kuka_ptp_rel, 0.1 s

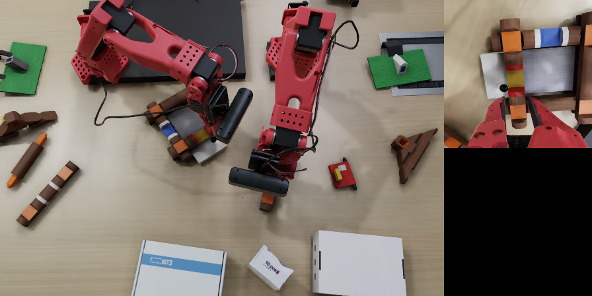R joints -61 31 -20 79 -31, 130 24 41, 1 -2 -100, -89 -46 0, 29. L joints 16 26 1 63 91, 220 133 14, -1 0 -100, -29 -96 0, 19. Camera 408 37 641, -36 1 -93, 4 100 -1

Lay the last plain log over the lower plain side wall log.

R: PTP_REL {A1 2.95, A2 -0.13, A3 -2.80, A4 3.52, A5 3.80}
R: GRIP(29.3)
L: GRIP(8.2)
